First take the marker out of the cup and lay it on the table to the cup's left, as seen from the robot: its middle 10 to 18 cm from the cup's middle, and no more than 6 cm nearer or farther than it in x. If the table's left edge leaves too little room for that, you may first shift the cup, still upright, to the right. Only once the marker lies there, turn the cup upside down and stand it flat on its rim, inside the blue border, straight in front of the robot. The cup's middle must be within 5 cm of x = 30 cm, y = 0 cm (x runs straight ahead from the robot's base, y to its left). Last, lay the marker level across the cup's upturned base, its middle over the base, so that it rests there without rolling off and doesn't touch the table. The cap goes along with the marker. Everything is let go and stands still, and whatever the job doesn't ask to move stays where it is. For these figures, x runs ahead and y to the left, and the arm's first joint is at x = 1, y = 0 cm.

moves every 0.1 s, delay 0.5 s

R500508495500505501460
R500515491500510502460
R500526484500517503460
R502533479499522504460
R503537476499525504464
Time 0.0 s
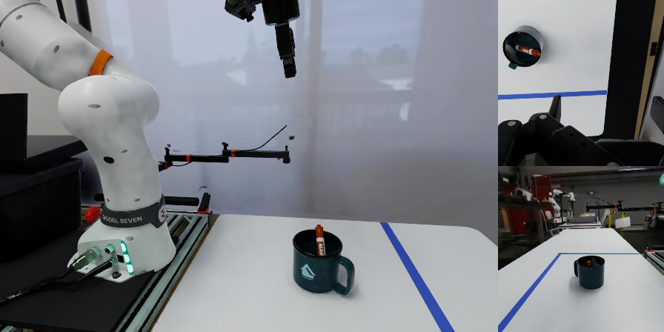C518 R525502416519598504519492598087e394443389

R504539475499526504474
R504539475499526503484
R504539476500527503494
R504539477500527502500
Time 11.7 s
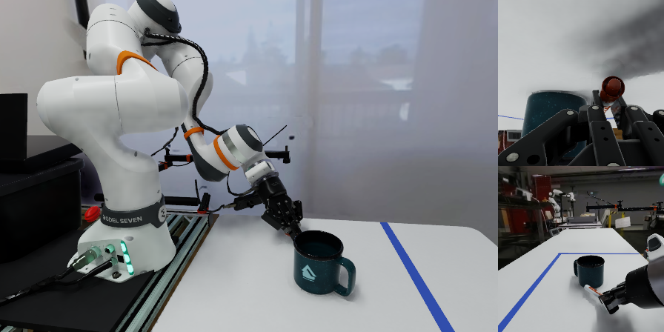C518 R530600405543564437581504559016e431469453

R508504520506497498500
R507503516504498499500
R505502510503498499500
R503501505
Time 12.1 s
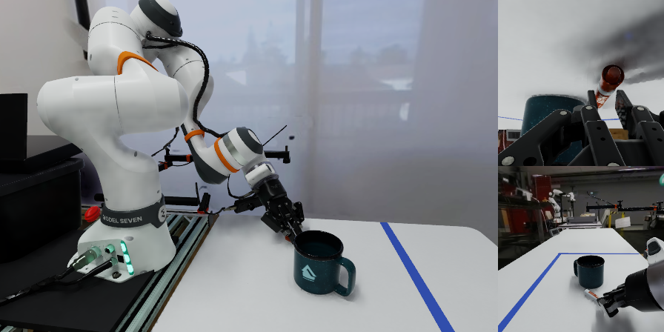C518 R530601405543564437581504559035e431471454

hold
hold
hold
hold
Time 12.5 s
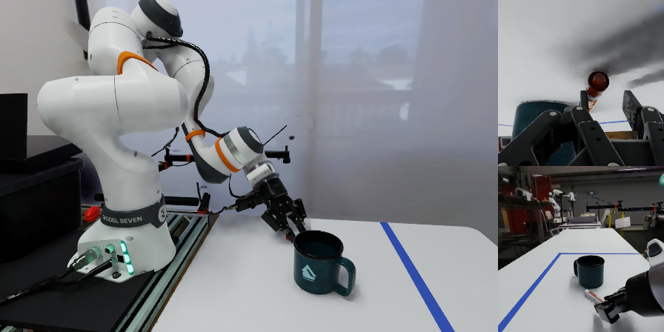C518 R532602409545566440579500561040e431471454

hold
hold
hold
hold
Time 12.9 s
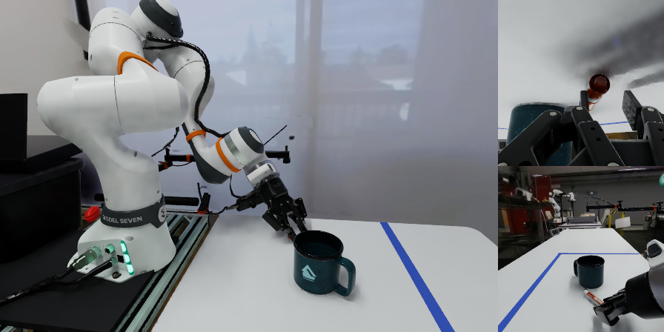C518 R533602410546567441579499561040e432471455

R500484497501500502500
R501469495503500503500
R503461487510500508510
R499460482516499514510
R494467477522499520507
R490474475525499523500
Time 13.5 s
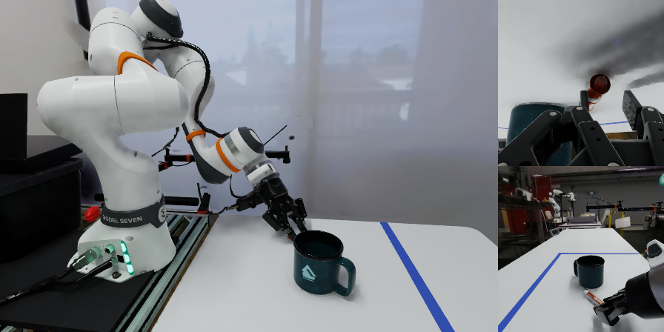C518 R533602410546566441579500562040e432469454

R488481477527499525500
R488485480529499526500
R489489484530498526500
R487494486530497527500
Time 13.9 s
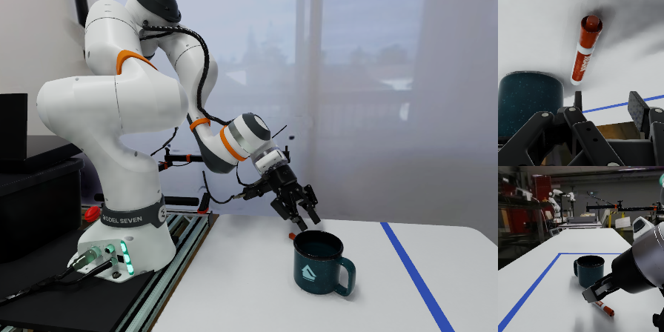C518 R540588404545572447578498563050e436459445

R484501489529496528500e520472392
R486504489528496529500e517486421
R490504487527495529500e520495441
R494503485527494528500
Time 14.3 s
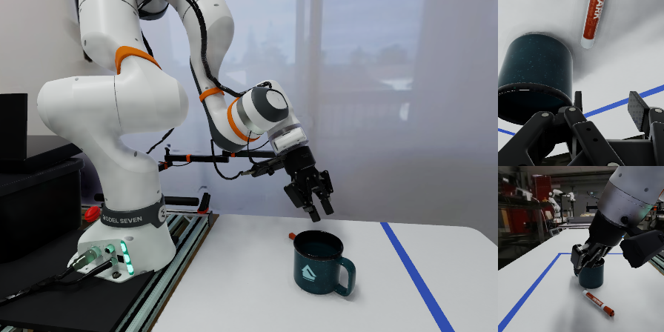C518 R544577393533587463578497563050e446440421

R498504484528493527500
R500507486528494525500
R502512487529494525500
R504516488529495524500
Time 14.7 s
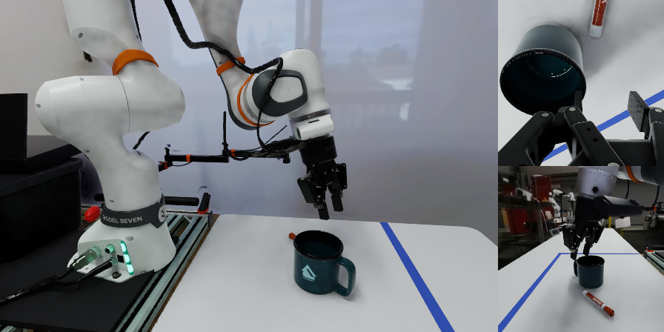C518 R544573385516598485578497562050e451431395

R506519487530495524500
R509521486530496524500
R510524484530496524500
R511526482529496523500
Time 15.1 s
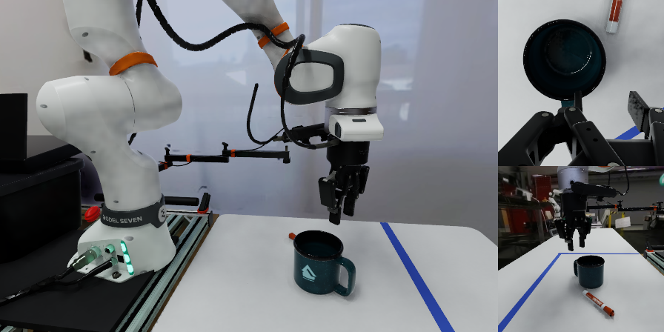C518 R546570376497600502576501564050e456432385

R511528482527495522500
R510527485525495520500
R508524490522495518500
R504518499517496514500
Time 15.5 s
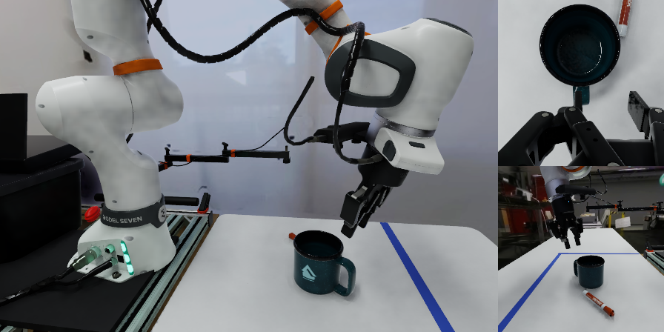C518 R549572365475593526575501566050e471439367

R502514502515495512500
R500510504514495511500
R498508504513495510500
R497508503512495510500
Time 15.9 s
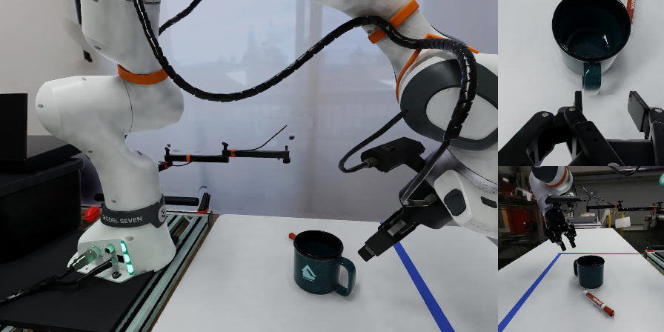C518 R553577356460581543574501567050e483452351

R496510504511495509500
R496510505511495509500
R496510506511495509500
R496510507510495509500
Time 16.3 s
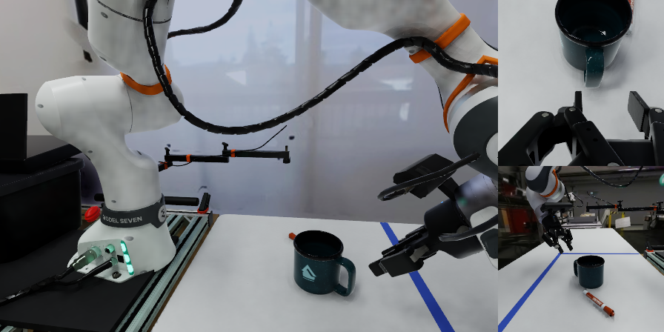C518 R556580353455574549574501567050e490462344

R495509509509495507500
R494508512507495506500
R493506513506495505500
R492504514506495505500
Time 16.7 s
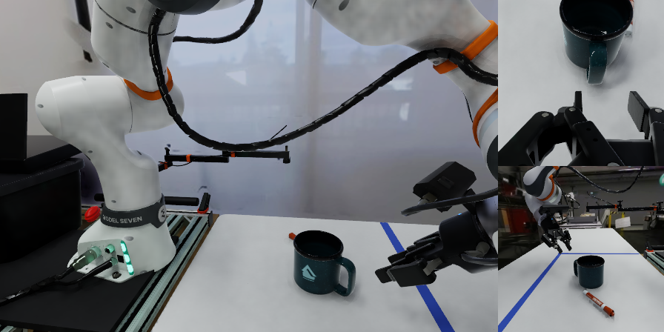C518 R557581350451569553574500567050e493468341

R491504514506495505500
R490504514505495505500
R492505513505496504500
R496504509504497502500
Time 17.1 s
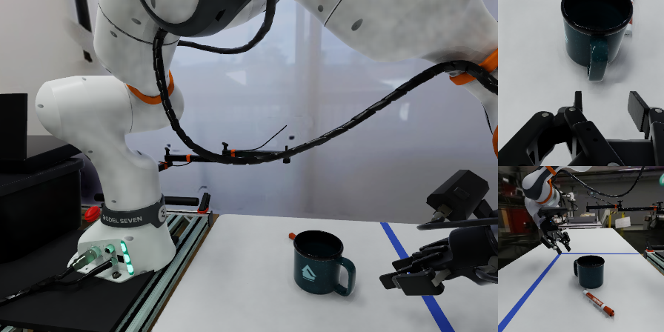C518 R558582349450567555574500567050e495472339

R498501505
hold
R500497499
R501497500
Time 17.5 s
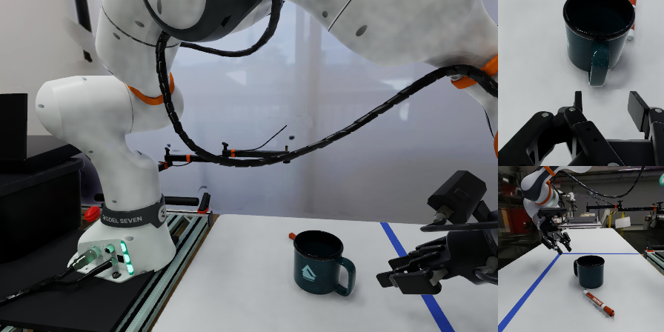C518 R556582350447564555572501569050e496473339

R501497501
R500498502
R499498502
R499498501
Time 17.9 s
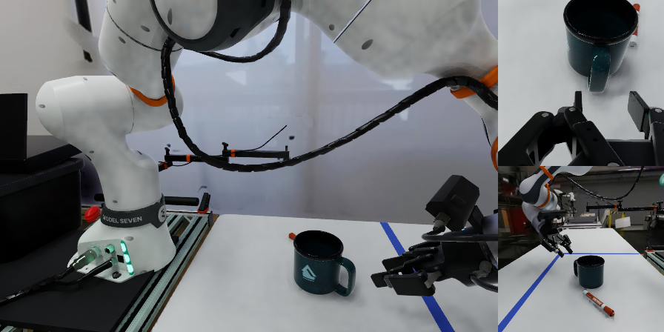C518 R556584352444562555570500571050e497475340

R499499501
R498499501
R498499501
R498499501
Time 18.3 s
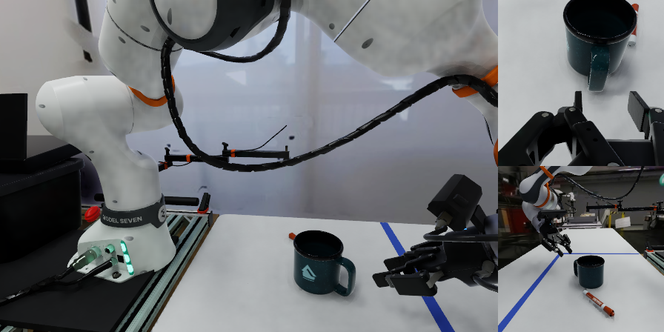C518 R556583352444562555570500571050e497475340

R498499501
R499499501
R491508509499501500500
R484517516
R478526523
R475531526
R481523520
R485519516
R488515513498501498500
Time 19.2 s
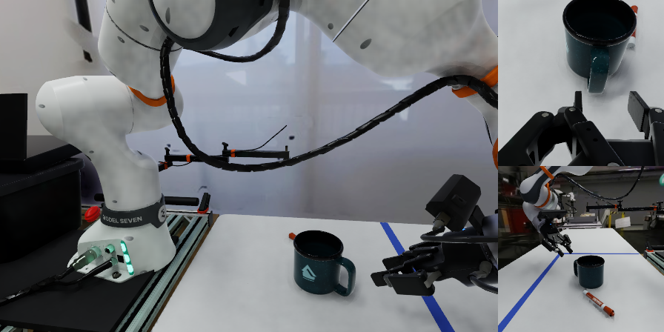C518 R554584353444561556571500571050e497475340

R492511509498501497500
R495508506498501497500
R499505503498501497500
R501503501498501498500
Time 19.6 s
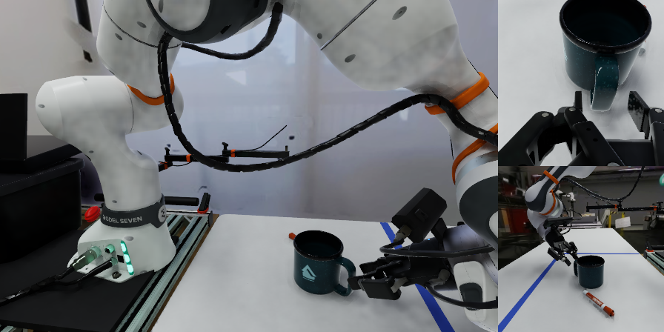C518 R548592360443560556571500571050e496473340

R503502500498501498460
R504502500498501498460
R504503499498501498460
R504503499498501498464
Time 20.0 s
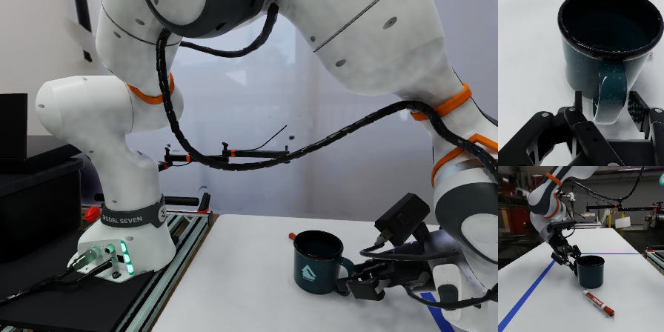C518 R544595363444560556571501570050e496472340

R503502500499501498474
R502502500499501498476
R502502500499501499476
R502502500499500499476
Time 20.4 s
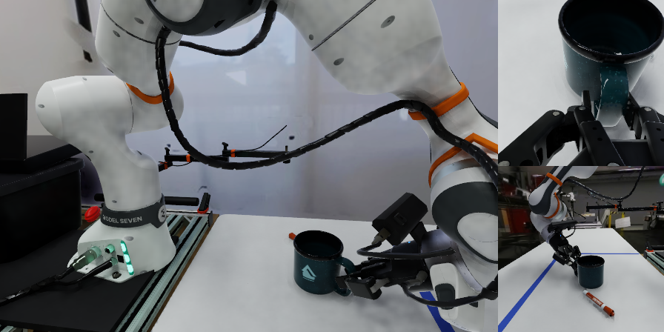C518 R544595363444561556571500570025e495472340

R502502500
R502502500
R502502500
R502502500
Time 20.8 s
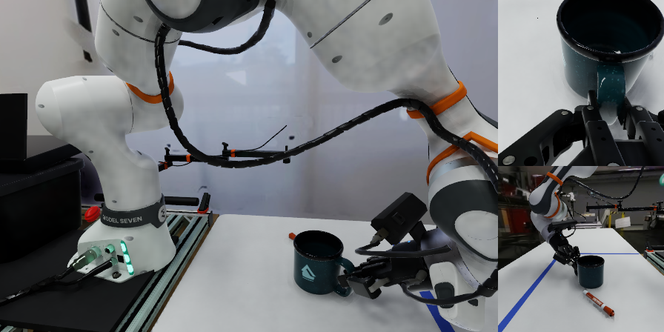C518 R544595363445562556572500570024e495471340

R497488505
R492475510
R485461516
R478448520
R471441523
R467438524
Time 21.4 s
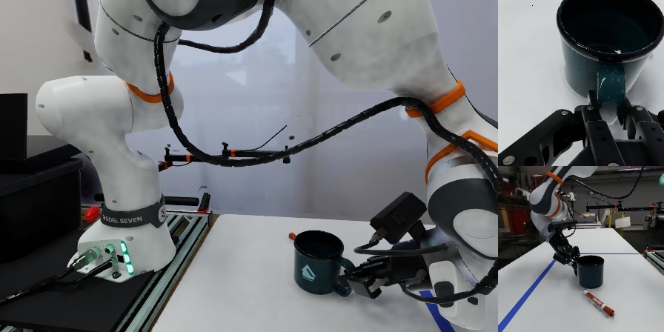C518 R545595363445563556572500570024e494469341

R466443522500500503490
R467449520500500503490
R473462513500500504490
R480473508501500504490
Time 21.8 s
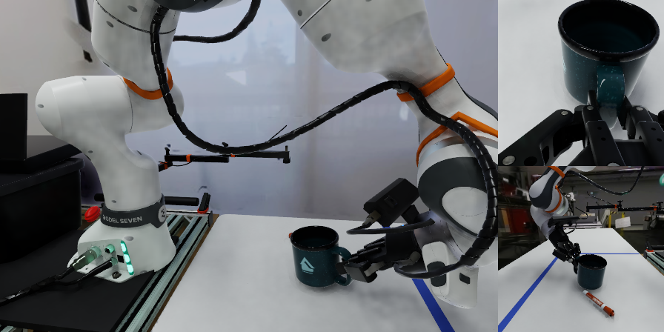C518 R544589367447564556571498570024e491464343

R486481504502500504490
R490485502502500503490
R492486502503500503490e497495505
R494485502503500503490
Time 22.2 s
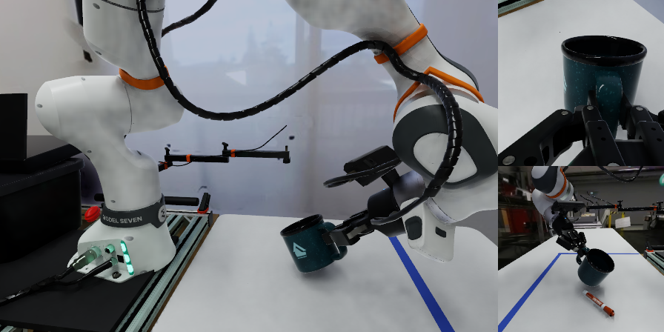C518 R537575374447565555572499570024e484453349

R494486501502500503490
R495488500
R497492499
R499496500
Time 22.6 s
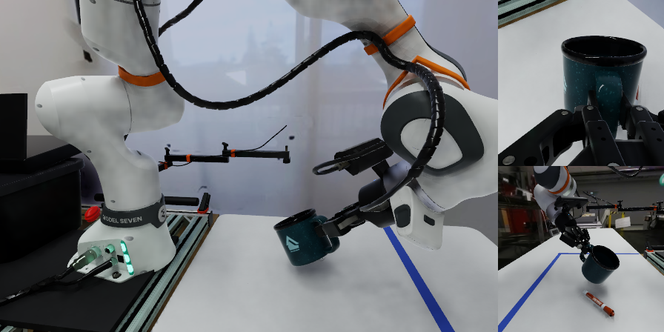C518 R535574374447565555572500570024e482450351

hold
hold
R501502500
hold
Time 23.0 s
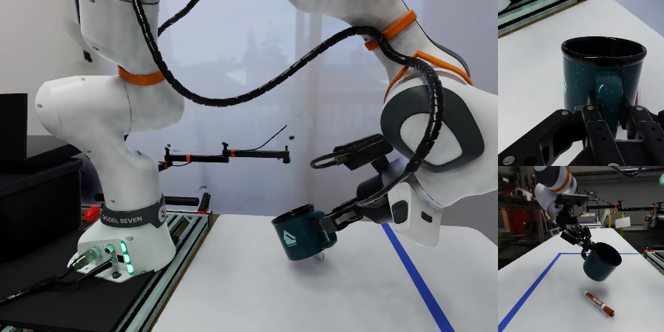C518 R533571375446563556572500569024e481449352

hold
hold
hold
hold
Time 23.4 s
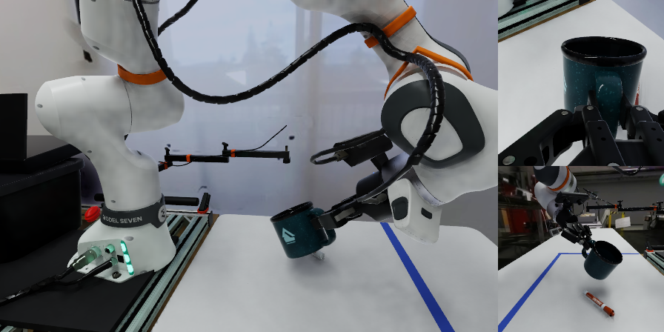C518 R533570375446563556572501570024e481448353

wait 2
R498494494496505496490
R494487488492511493490
R490482482487516489490
R484479477482518487490
R477481476478518487490
R474484476476518487490
R472492475475519488490
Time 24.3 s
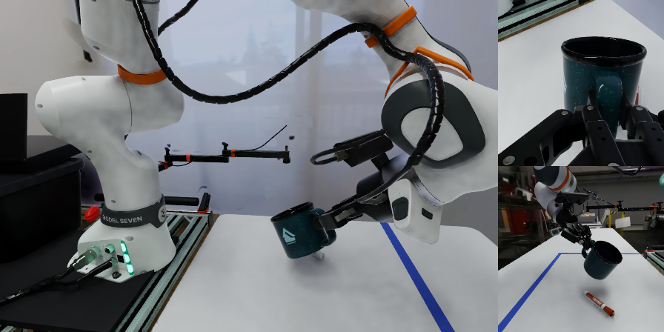C518 R534570374448564557574500568024e478446355

R471498473475519489490
R471503470474520491490
R472505468474520492490
R473507467474521493490
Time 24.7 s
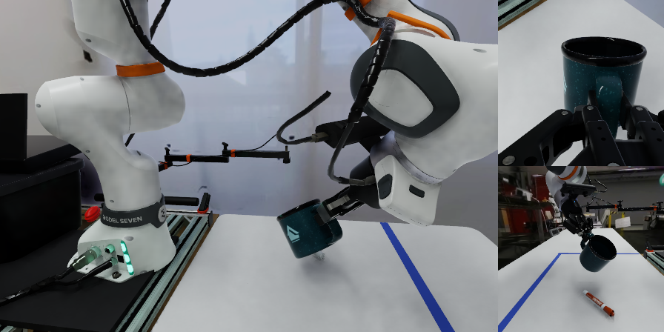C518 R533564368464574556583499556024e469439362

R475507466474521493490
R476510466473520494490
R477512465473520495490
R478517467473520496490
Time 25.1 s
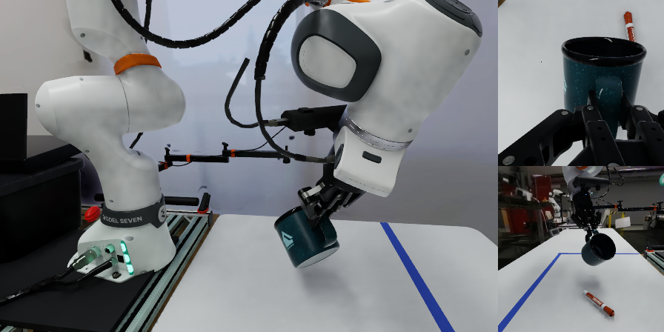C518 R528563360483589543592499539024e455432378

R479521467473519497490
R480524468472518498490
R481525469471517500490
R486519480472512500490
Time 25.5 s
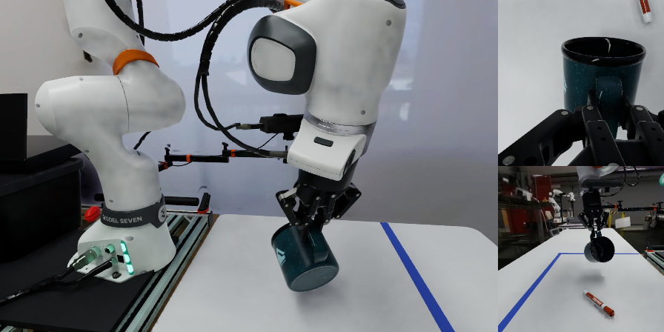C518 R524565354493596528597500523024e448430387

R491512491474508500490
R496505499476504499490
R498500502477501499490
R498497501477499498490
